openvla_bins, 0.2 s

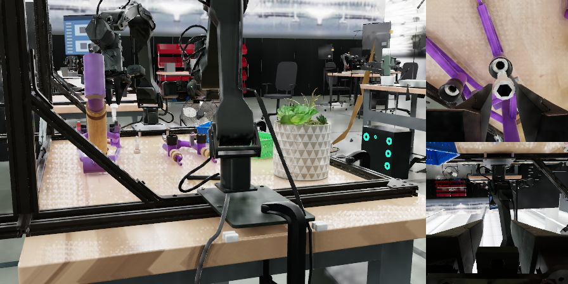R -75 -137 1312, -37 7 93, -93 4 -37, 32. L -280 -115 1274, 9 98 -17, 96 -13 -26, 20. Camera 269, 0 -98 -17

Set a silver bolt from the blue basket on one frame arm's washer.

128 128 128 128 128 128 103 128 130 128 130 127 128 0
